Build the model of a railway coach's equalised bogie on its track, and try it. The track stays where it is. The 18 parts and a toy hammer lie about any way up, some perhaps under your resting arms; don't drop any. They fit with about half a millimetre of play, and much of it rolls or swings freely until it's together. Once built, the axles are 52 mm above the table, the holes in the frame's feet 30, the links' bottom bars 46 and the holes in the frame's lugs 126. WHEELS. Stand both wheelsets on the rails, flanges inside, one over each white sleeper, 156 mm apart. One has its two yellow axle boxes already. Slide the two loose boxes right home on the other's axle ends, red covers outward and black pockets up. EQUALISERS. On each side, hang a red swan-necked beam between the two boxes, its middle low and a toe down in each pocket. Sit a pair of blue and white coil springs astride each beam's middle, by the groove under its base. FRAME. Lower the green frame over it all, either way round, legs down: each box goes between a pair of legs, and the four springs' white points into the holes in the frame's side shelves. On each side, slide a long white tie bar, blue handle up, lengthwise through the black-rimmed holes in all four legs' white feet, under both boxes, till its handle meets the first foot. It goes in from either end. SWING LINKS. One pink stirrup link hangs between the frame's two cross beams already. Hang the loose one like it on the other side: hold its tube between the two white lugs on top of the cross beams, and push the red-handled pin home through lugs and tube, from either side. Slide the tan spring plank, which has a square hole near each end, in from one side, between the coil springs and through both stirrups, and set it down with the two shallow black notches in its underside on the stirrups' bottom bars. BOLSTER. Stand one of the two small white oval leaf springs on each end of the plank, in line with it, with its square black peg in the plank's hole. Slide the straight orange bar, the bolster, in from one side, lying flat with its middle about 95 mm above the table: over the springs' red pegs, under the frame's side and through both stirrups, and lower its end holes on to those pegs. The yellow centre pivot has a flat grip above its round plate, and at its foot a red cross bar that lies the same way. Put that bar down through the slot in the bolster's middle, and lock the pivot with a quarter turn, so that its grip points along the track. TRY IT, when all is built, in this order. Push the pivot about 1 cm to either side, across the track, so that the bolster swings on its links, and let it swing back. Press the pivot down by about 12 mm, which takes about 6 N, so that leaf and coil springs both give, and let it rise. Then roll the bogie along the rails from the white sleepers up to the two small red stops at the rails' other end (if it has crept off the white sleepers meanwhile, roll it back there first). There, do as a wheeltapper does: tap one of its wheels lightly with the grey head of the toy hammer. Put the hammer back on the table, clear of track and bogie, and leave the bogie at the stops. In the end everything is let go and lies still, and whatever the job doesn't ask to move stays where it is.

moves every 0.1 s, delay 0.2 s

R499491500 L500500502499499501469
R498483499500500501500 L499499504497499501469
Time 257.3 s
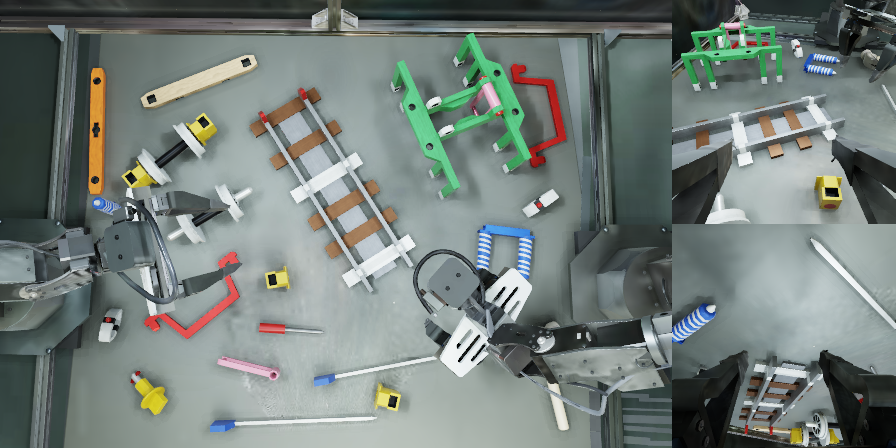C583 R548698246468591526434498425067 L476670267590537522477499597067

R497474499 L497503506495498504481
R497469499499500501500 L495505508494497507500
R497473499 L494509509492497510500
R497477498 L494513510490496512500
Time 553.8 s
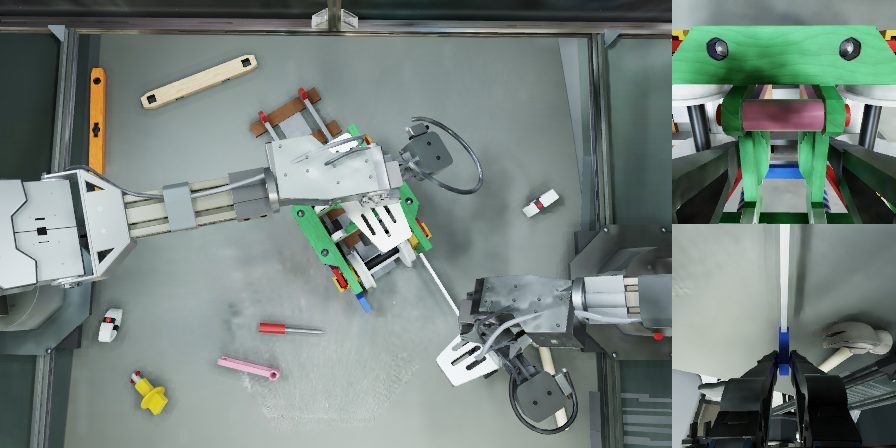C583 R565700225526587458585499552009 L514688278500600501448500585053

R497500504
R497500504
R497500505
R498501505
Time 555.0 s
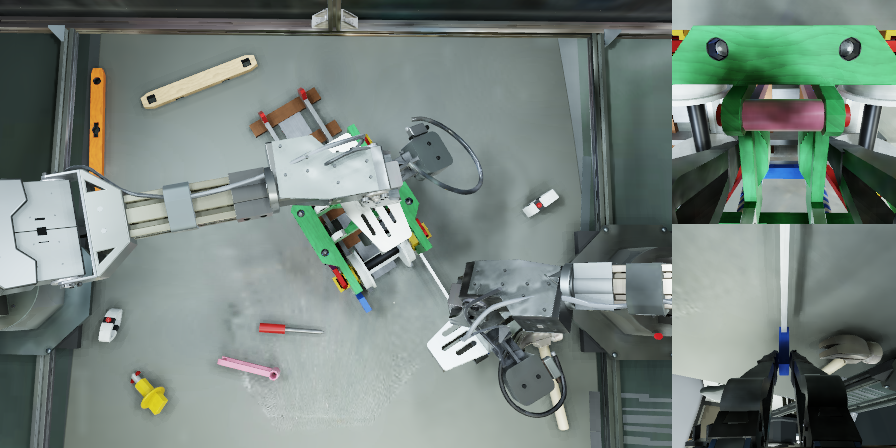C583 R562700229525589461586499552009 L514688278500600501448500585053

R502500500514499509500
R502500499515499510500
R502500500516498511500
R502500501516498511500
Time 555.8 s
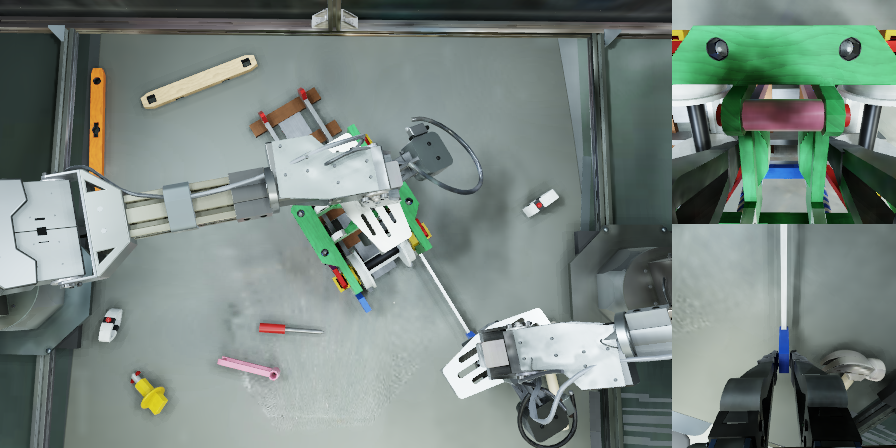C583 R561700230505600494586499551009 L514688278500600501448500585053

R501500502513498509500
R501500502511498507500
R501500502508498505500
R502501501506498504500
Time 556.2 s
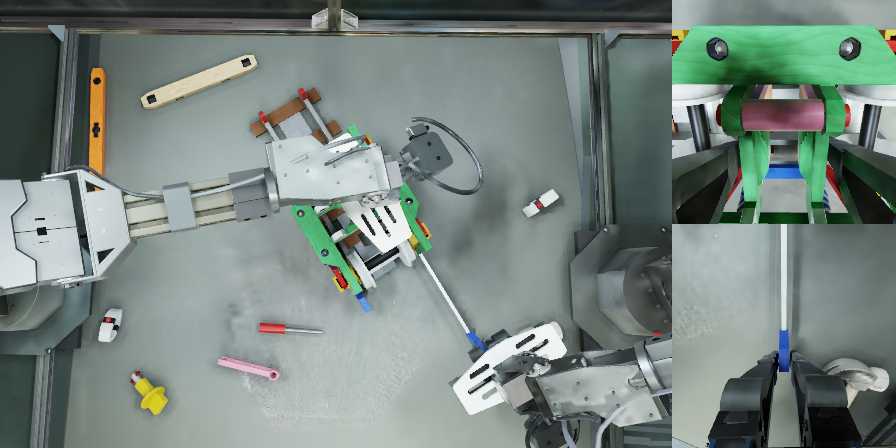C583 R561700230495599509586500551009 L514688278500600501448500585053

R502501501504499502500
R502501501
hold
hold
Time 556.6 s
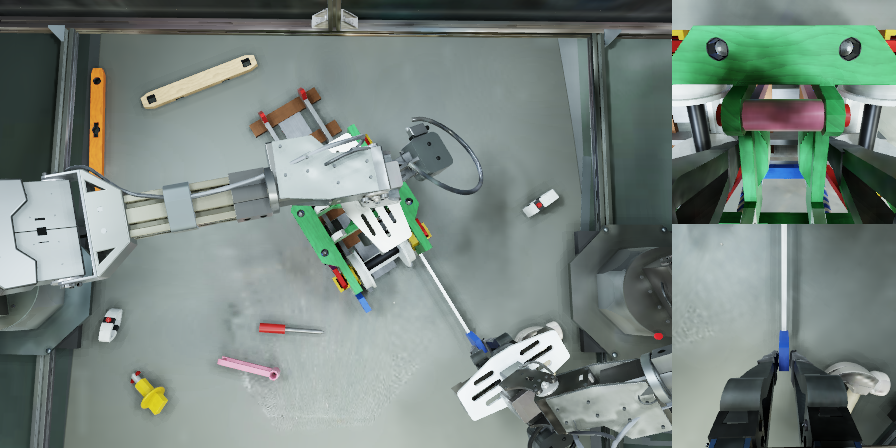C583 R561700230492599514586500551009 L514688278500600501448500585053

hold
R502501499
hold
hold
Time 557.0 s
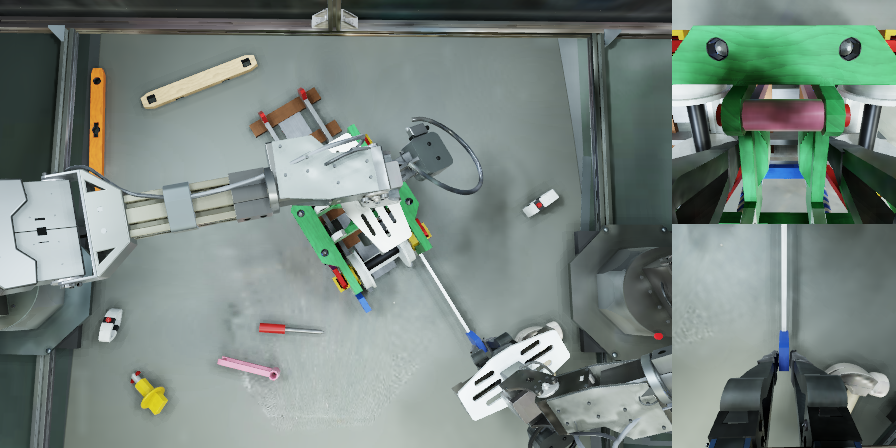C583 R561700230492599515586499552009 L514688278500600501448500585053

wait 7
R499500501
R498499504499500500500
R499499504
R499499503
R498499503
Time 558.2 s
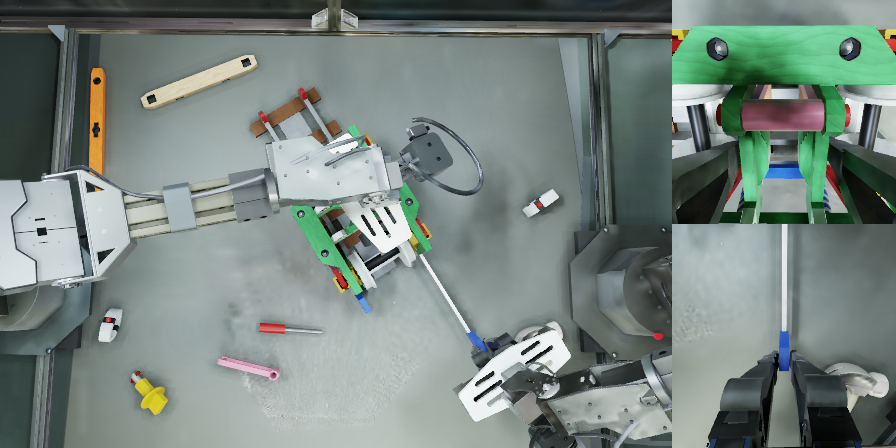C583 R561700230492599515585499552009 L514688278500600501448500585053

R498499502
R499499503
R498499503
R499500502
R498499503
R497498504499500500500
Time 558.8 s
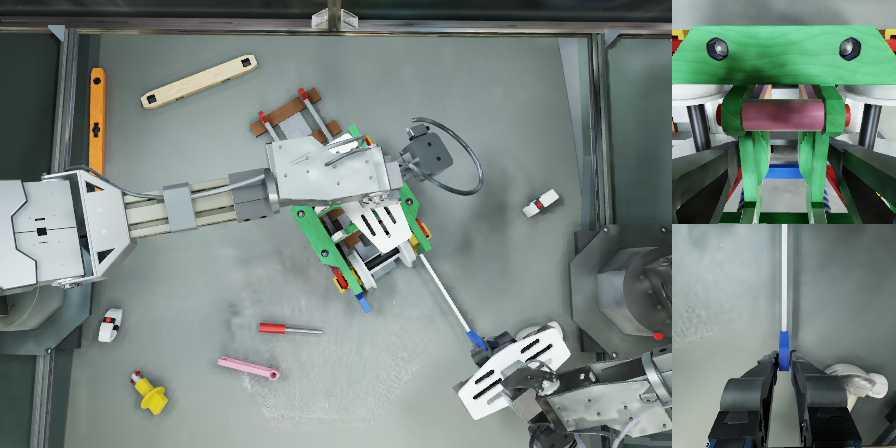C583 R561700231492599514585499552009 L514688278500600501448500585053

R498498503
R497499503
R496499504
R495500505
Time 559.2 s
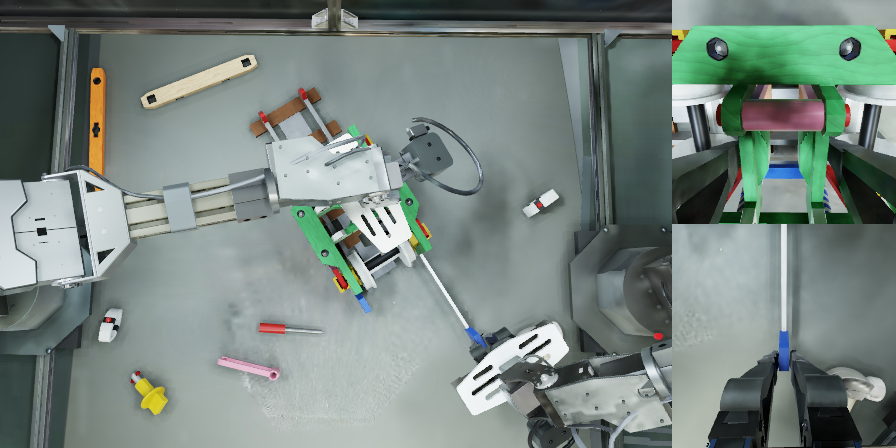C583 R561700232492599514585499552009 L514688278500600501448500585053

R496499503
R496500503
R496500503
R496500505
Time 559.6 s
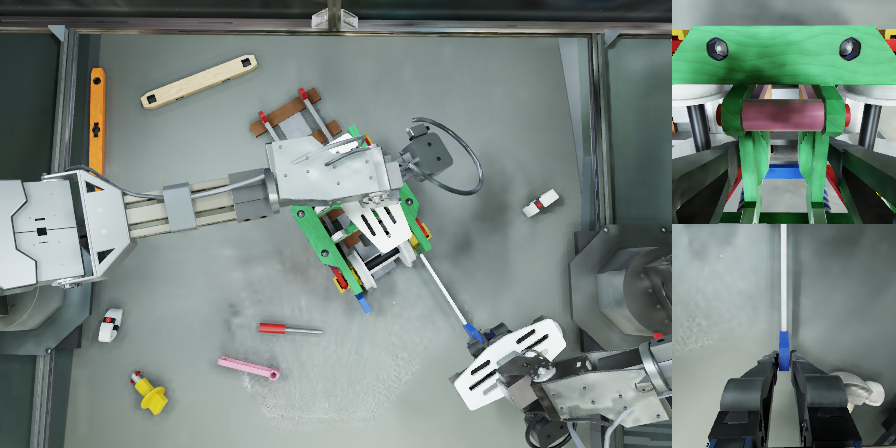C583 R560700234492599514585500553009 L514688278500600501448500585053

R496500503
R496500503
R495500504
R495500505
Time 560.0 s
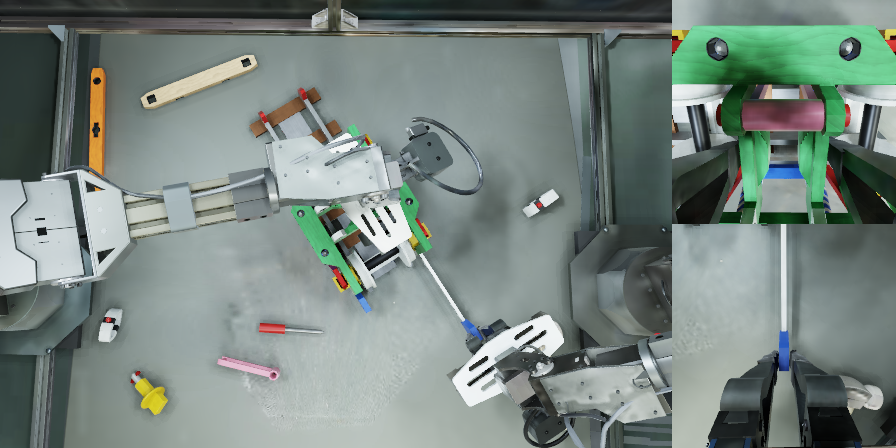C583 R559700235492599514585500553009 L514688278500600501448500585053

R495500503
R496500501
R497499501
R497499500
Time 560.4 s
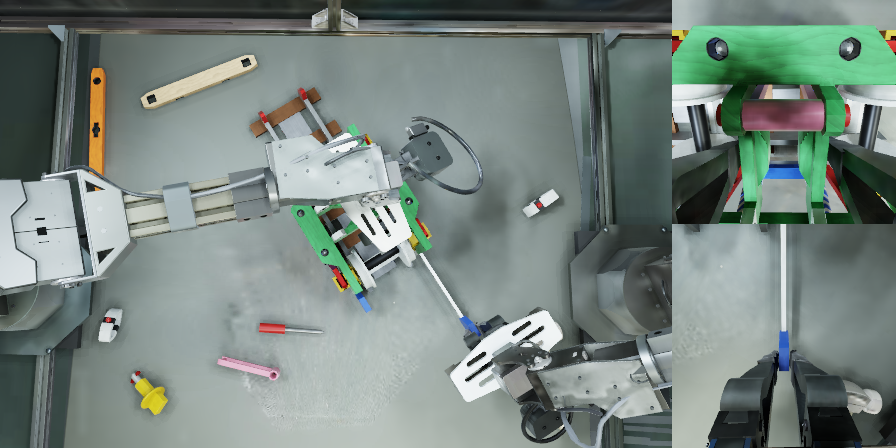C583 R559700236492599514585500553009 L514688278500600501448500585053

R497500500
R497500500
R497500500
R497500501
R497500503
R496500505
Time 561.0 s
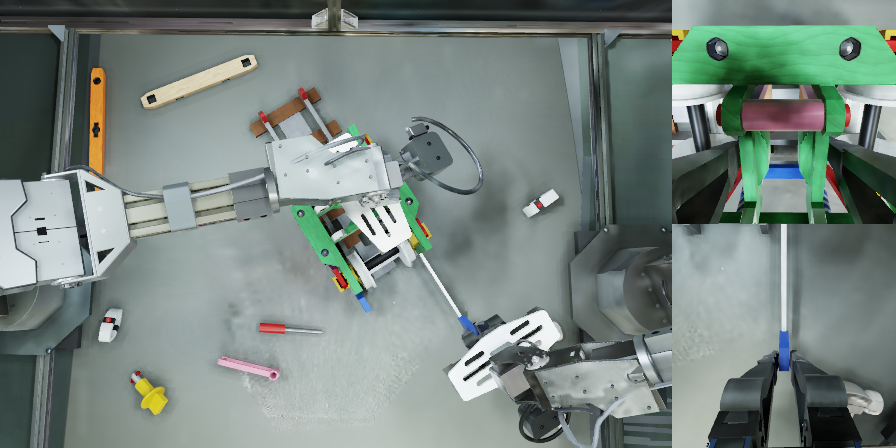C583 R558700236492599514585500552009 L514688278500600500448500585053

R497500505
R497500505
R496500504
R496500505
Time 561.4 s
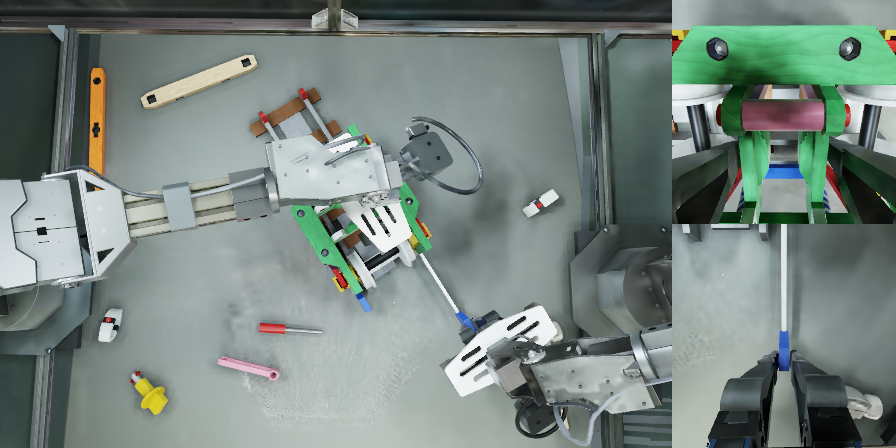C583 R557700238492599514585499552009 L514688278500600500448500585053

R497500504
R497500504
R496500504
R496500505
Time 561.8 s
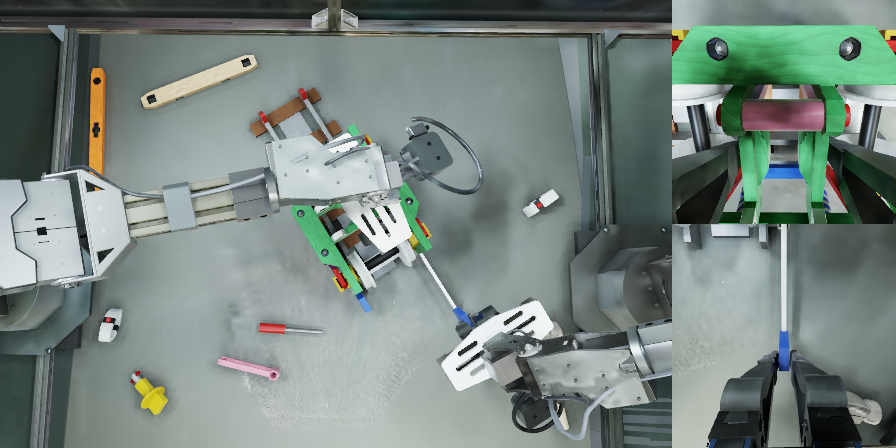C583 R556700239492599514585499552009 L514688278500600500448500585053

R496500504
R497500504
R496500504
R496500504
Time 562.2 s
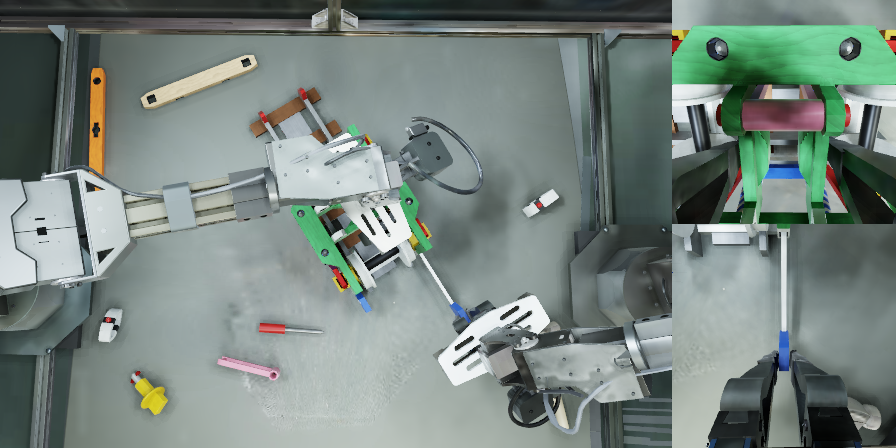C583 R555700241492599514585499552009 L514688278500600500448500585053

R496500504
R497500504
R496500504
R496499505
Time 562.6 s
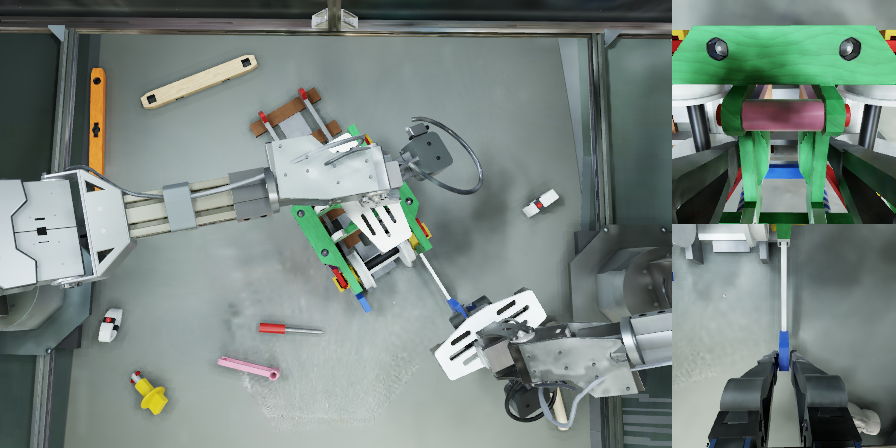C583 R554700243492599514585499552009 L514688278500600500448500585053

R497499504
R497499504
R496500504
R496501504
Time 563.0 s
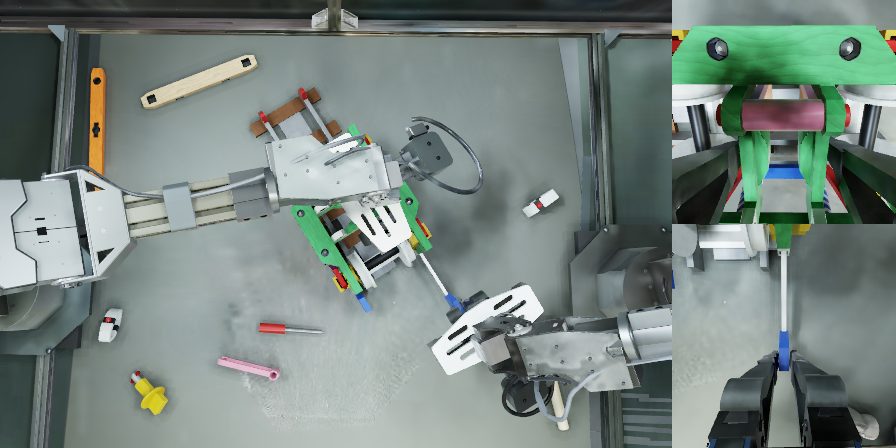C583 R553700245492599514585499552009 L514688278500600501448500585053

R496500504
R497500504
R497500504
R497500504
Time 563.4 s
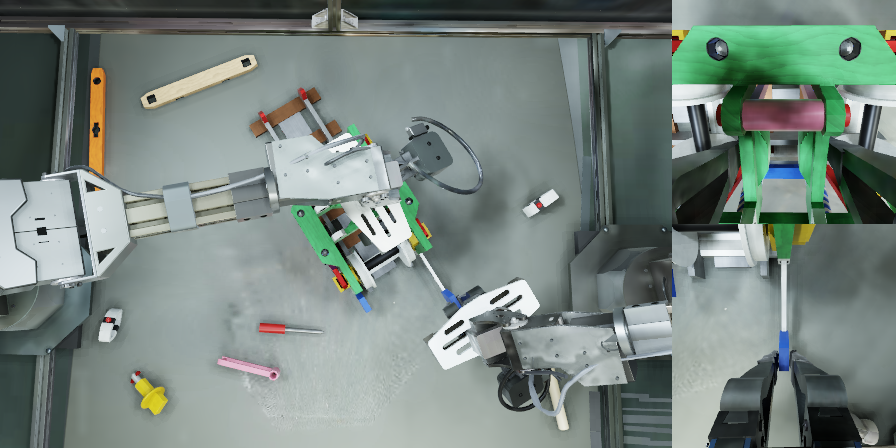C583 R552700246492599514585499552009 L514688278500600501448500585053

R496500504
R497500504
R496500504
R496500505
